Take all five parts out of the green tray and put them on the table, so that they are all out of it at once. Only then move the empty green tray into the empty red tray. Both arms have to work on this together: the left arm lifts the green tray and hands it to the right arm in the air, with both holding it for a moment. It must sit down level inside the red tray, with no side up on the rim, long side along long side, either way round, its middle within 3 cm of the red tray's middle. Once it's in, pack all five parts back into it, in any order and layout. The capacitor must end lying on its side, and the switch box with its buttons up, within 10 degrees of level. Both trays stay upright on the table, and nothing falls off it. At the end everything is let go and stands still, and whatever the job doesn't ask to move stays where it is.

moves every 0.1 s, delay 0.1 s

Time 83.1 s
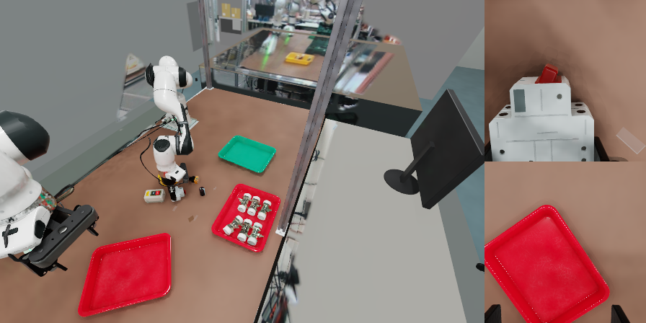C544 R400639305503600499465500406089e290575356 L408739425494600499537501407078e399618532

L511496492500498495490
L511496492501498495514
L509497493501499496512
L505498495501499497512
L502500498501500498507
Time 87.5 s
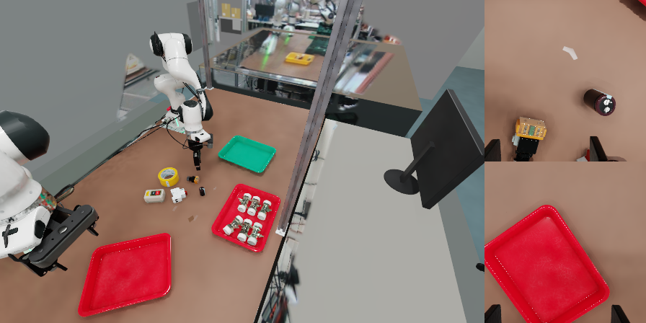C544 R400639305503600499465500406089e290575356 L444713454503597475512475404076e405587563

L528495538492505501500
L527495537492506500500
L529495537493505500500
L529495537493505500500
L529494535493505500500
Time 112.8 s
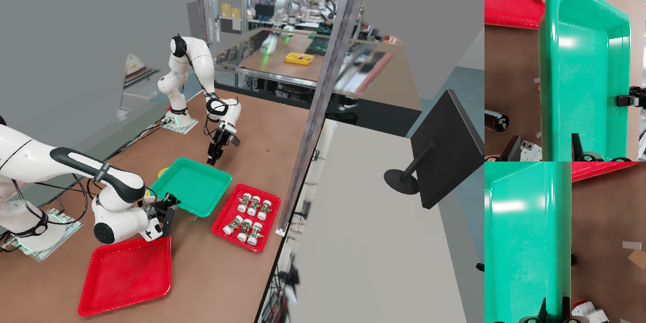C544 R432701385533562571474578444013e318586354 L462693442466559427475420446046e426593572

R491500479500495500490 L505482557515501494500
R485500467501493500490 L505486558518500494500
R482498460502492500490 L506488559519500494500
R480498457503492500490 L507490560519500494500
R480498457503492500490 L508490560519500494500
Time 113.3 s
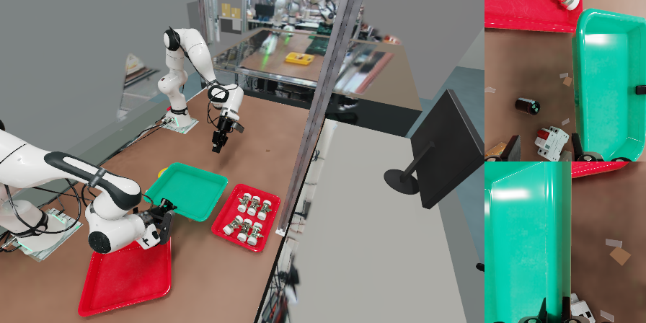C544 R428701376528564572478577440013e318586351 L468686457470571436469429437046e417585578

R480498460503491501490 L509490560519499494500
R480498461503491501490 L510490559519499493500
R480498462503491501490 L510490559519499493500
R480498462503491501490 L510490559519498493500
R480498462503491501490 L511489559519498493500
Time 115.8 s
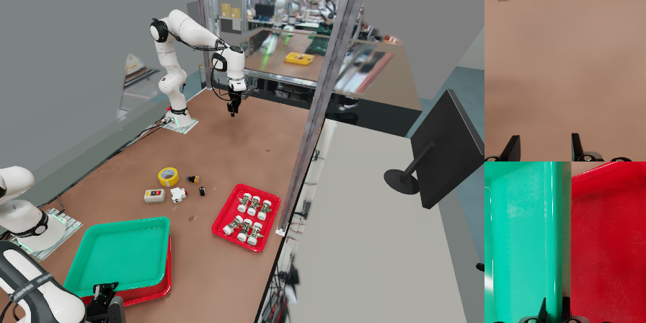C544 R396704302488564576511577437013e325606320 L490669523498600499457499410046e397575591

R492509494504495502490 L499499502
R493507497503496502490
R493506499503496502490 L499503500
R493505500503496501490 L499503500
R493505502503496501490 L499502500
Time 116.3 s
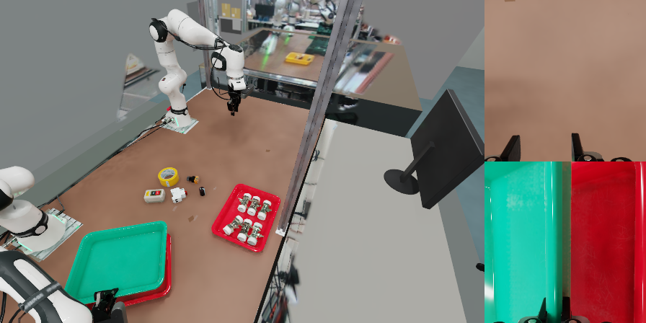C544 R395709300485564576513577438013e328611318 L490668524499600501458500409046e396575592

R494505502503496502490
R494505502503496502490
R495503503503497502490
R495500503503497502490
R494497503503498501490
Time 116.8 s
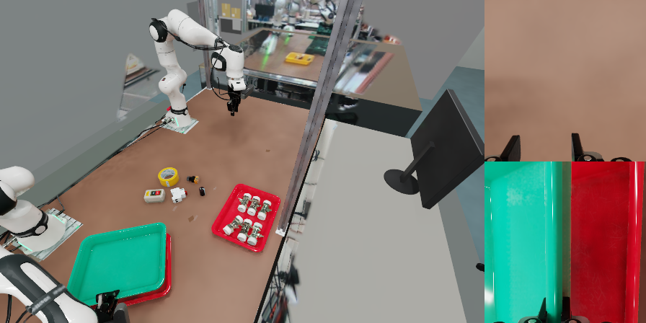C544 R395712299483564575515577438013e329614317 L490669524499600501458500409046e396575592

R494495503502498501490
R494495504502498501490
R494495504502498502490
R494495503502499502490
R496496502
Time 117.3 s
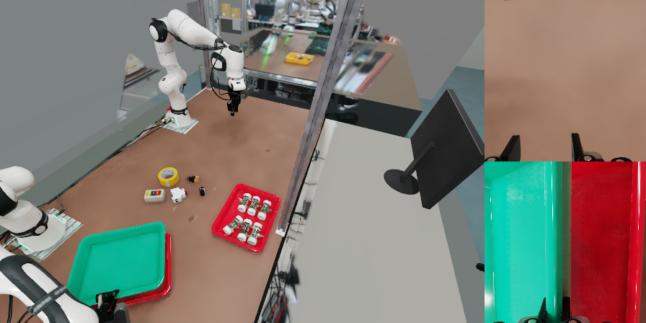C544 R394712300482562576515578439013e329614316 L490669524499600501458500409046e396575592

R498498501
hold
hold
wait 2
R500510500493500498490
R501520500486499496490
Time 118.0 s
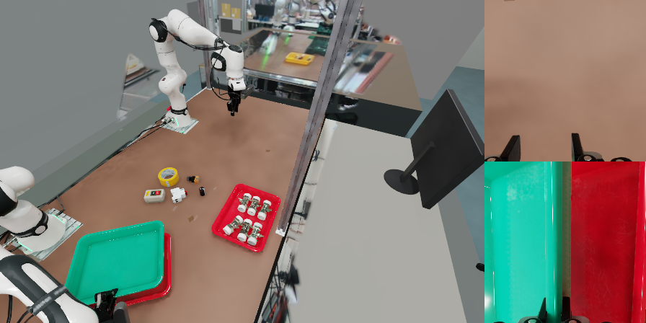C544 R393711300481562576515579440013e329614316 L490669524499600501458500409046e396575592

R502529502482499495490
R499529506483499494490
R495520509488499495490
R492515506491500496490
R491512502493500497490
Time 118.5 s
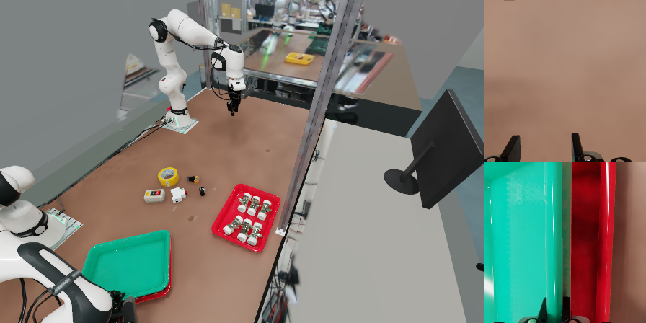C544 R396722299483574565519567428013e330611321 L490669524499600501458500409046e396575592

R492511499494500497490
R494510499495500497490
R495506501496500498490
R496506500493500497490
R497508498490500496490
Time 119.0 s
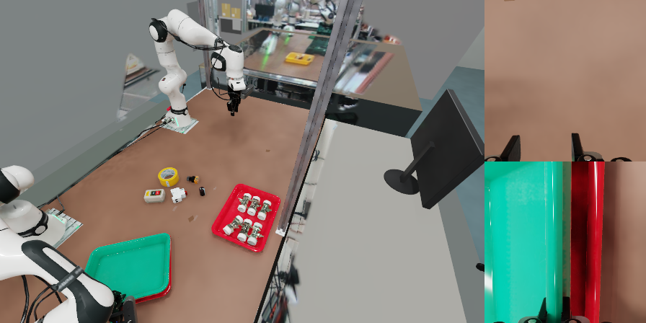C544 R395726299483577562519564426013e330610322 L490669524499600501458500409046e396575592

R497510496487500495490
R497511496485500495490
R495508497488500496490
R494504498491500497490
R493502499494500498490
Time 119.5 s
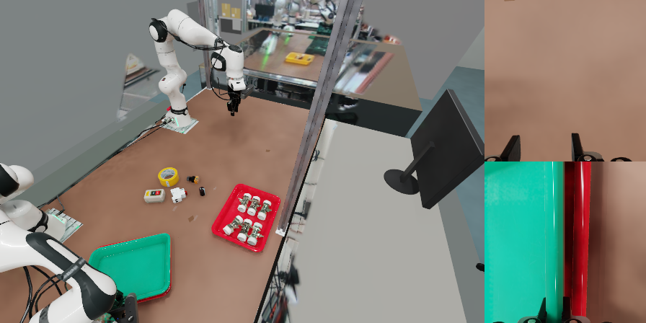C544 R396729298486583554522556420013e329606325 L490669524499600501458500409046e396575592

R493502499495500499490
R494503499495500499490
R494503500496500499537
R494502500496500499537
R495501501497500499537
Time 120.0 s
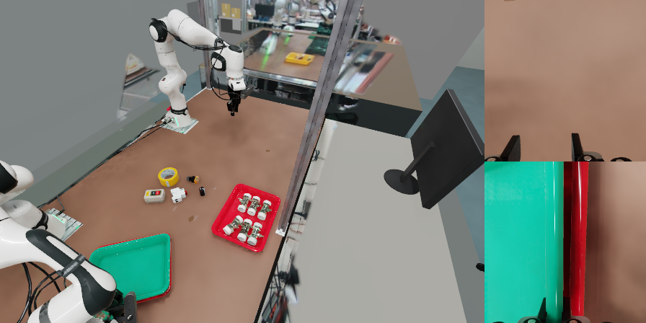C544 R396729297487585552522553418013e329605326 L490669524499600501458500409046e396575592

R496500503500500500526
R498499503501500500514
hold
hold
hold
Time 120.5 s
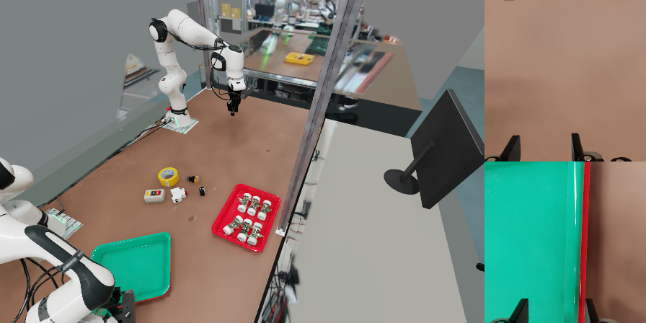C544 R394729298487586549522551417050e327603328 L490669524499600501458500409046e396575592

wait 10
R502501500
R502501500
R503501500
R503500500
R502500500
hold
hold
hold
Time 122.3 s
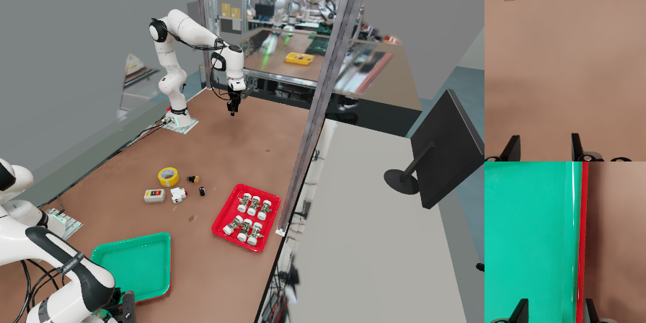C544 R394729297487586550522551417050e328603327 L490669524499600501458500409046e396575592

hold
R503482491
R505465482
R507449488497502499500
R506441498494504499500
R504453520493505500500
R502466538493505501500
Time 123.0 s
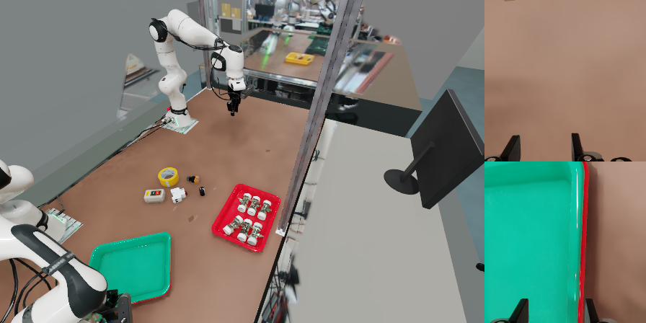C544 R399718294490586550523551417050e326601328 L490669524499600501458500409046e396575592

R500481550493505502500
R499493554493505502506
R499498553492505501506
R498499550492506500506
R498497549492506500500
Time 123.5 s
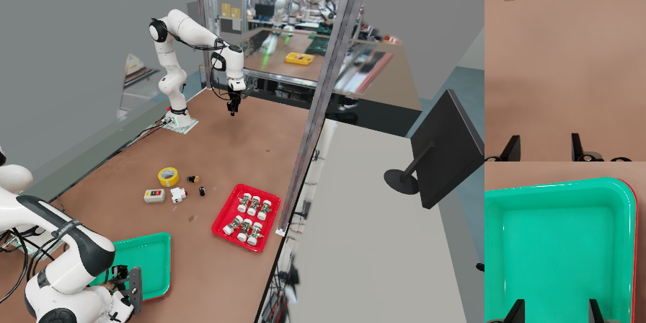C544 R403712310491588546520547414056e322593336 L490669524499600501458500409046e396575592

R498496549492507500500
R499495549493507499500
R500495549493506499500
R500495549493506499500
R500495548493506499500
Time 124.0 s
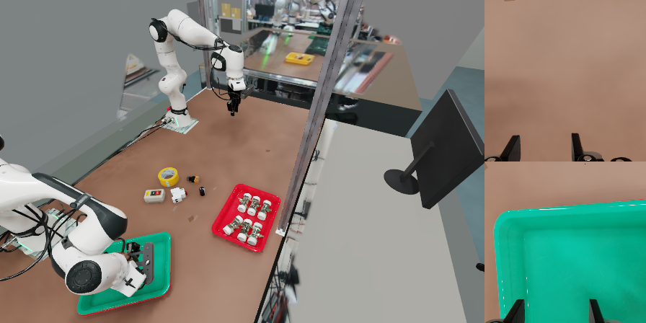C544 R407712328492591541516542411056e319589344 L490669524499600501458500409046e396575592

R500495548493507498506
R500495548493507498506
R499494547493507498505
R499494547493506498500
R500494547493506498500
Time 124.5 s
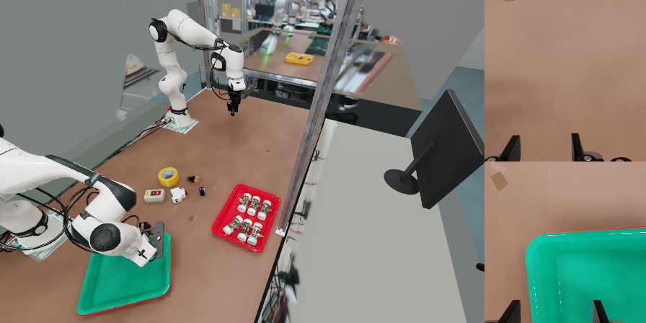C544 R411712346495593537513537408062e317586350 L490669524499600501458500409046e396575592

R500494545493506499500
R500495545492506499500
R500495544492506499500
R500496542491505498500
R499496540491505498506
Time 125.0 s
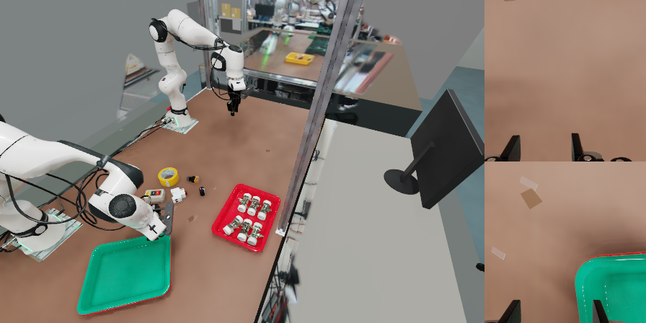C544 R415712365497594533508533406062e317585356 L490669524499600501458500409046e396575592

R500495540491505498506
R500495539491505498505
R501495539491504498500
R502496539491504498500
R504496539491504498500
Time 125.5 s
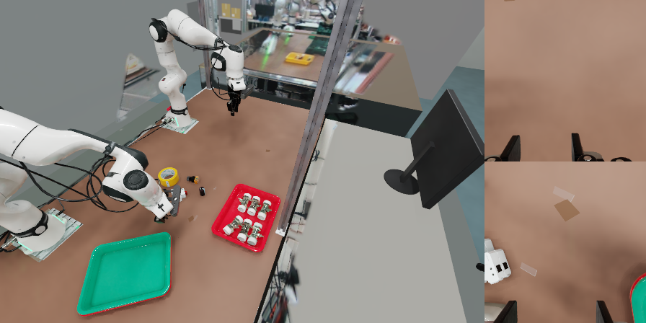C544 R417712383498596528504528404068e317585362 L490669524499600501458500409046e396575592

R506496540491504498500
R509497541492505498500
R512498541492505498500
R515501542492504498506
R516503542492504498506
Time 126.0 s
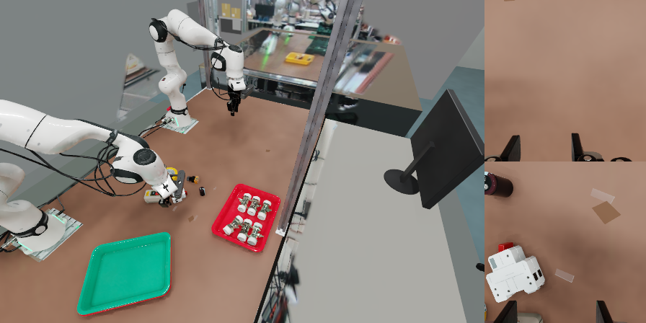C544 R418710400499598521499521402068e318585367 L490669524499600501458500409046e396575592

R517504543493504498505
R517504544493504498500
R517504544493504499500
R516503544493504499500
R516502544493504499500
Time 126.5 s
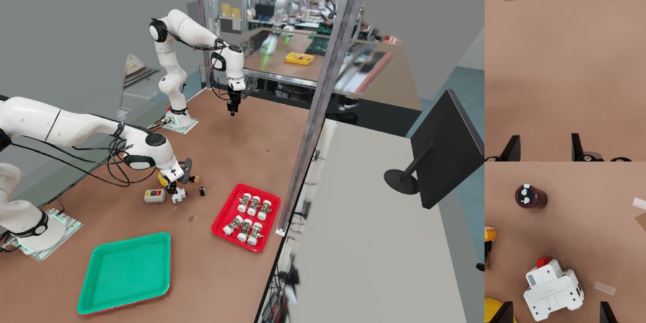C544 R422711416500599516496516401073e322589373 L490669524499600501458500409046e396575592

R516501544493504499500
R516501543492504499500
R516501544492504499506
R517501544492504499506
R517502543492504499505
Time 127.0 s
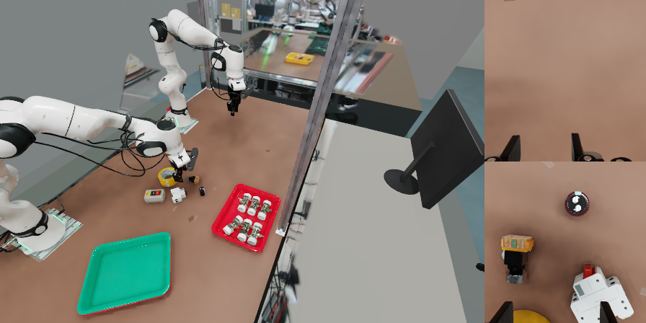C544 R425711435499599511492511401076e327595381 L490669524499600501458500409046e396575592

R515502529493503498500
R515505525494503498500
R514507520494503498500
R513507519493504498500
R512507519493503498500
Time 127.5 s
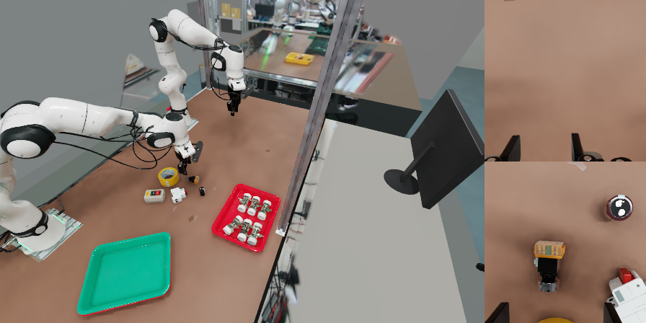C544 R428712448498600507489507401079e332602387 L490669524499600501458500409046e396575592

R510506517494503498500
R510505514494502497500
R509503510495502497500
R508504506494502497500
R507505504494502497500
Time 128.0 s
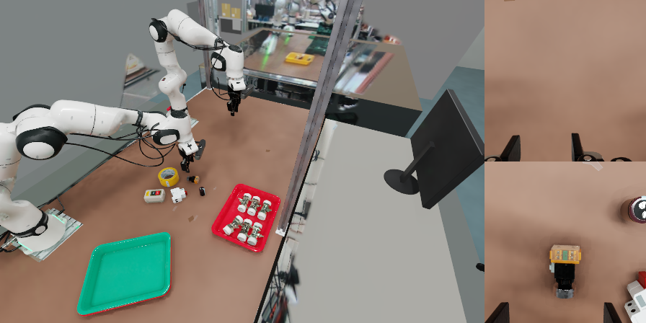C544 R430715454497600505487505401079e335607391 L490669524499600501458500409046e396575592

R506507503494502497500
R506507502495502497500
R505505501495502497500
R505502500495502497500
R505500500495501497500
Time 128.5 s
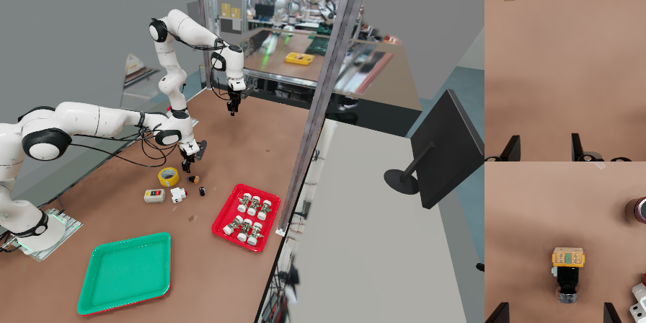C544 R431717455497600504486503401079e336610393 L490669524499600501458500409046e396575592

R504498500496501497500
R504498499496501497500
R504498499496501497500
R503499500496501497500
R501499501497501498500
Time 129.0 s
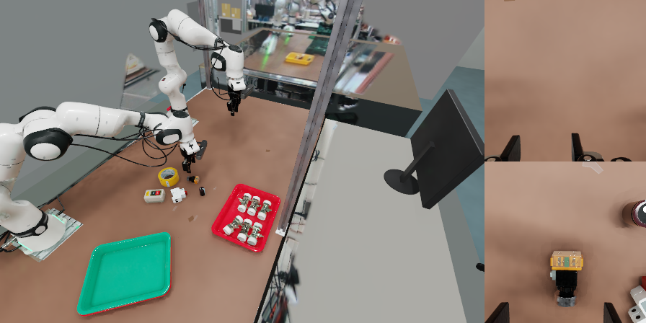C544 R431717455499600501485501401079e336610393 L490669524499600501458500409046e396575592

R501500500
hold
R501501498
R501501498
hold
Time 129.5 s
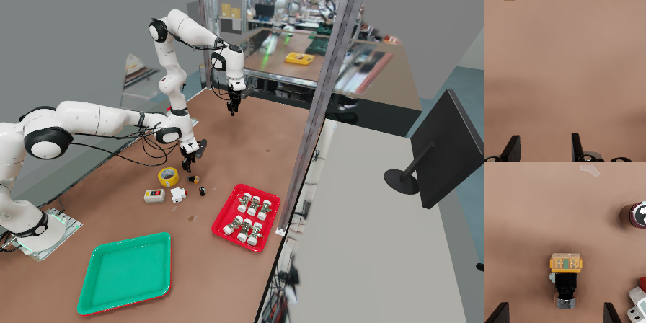C544 R432717455500600499484499401079e336610395 L490669524499600501458500409046e396575592

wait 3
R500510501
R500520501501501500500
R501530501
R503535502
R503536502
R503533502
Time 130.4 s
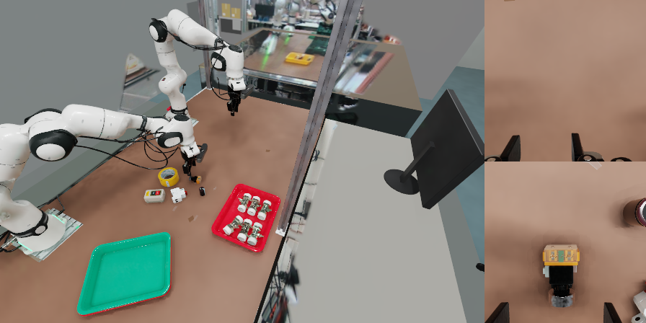C544 R431723454499600499484498401079e337613395 L490669524499600501458500409046e396575592

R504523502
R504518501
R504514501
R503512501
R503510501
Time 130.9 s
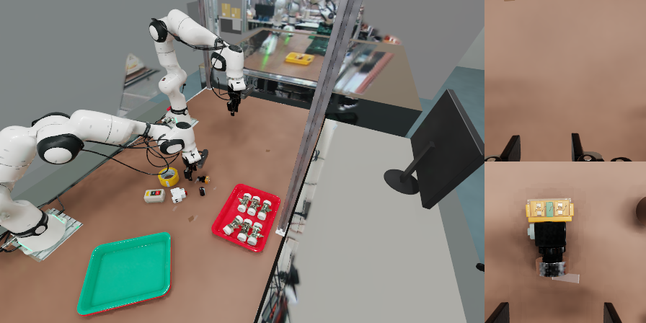C544 R431734454498600499484499401079e339617396 L490669524499600501458500409046e396575592

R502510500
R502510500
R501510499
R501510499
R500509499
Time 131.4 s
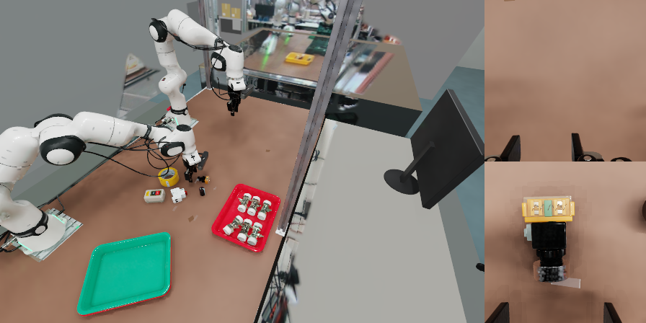C544 R431738454498600499484499401079e340619397 L490669524499600501458500409046e396575592

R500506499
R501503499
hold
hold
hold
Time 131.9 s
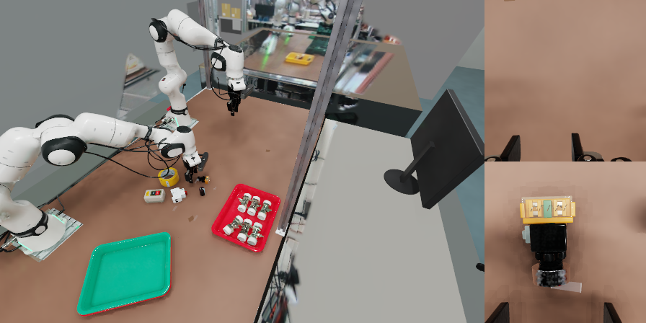C544 R431739455499600499484499401079e341620397 L490669524499600501458500409046e396575592

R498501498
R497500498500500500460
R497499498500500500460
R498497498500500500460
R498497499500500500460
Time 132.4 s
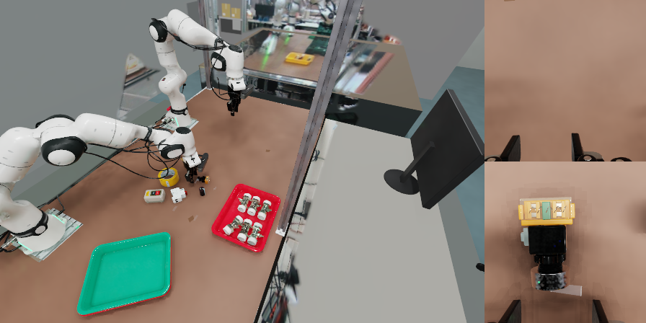C544 R431740454500600500483500401054e341620397 L490669524499600501458500409046e396575592

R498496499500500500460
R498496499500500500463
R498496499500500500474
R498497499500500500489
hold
